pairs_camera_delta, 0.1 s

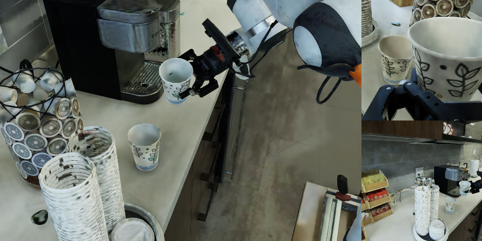R -17 -94 983, -85 53 -2, -47 -73 49, 74. Camera 763, 0 -75 -66

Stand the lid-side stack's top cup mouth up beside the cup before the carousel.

position x=-16 y=+34 z=+32 rotation rx=-8.3 ry=+0.4 rz=-0.3
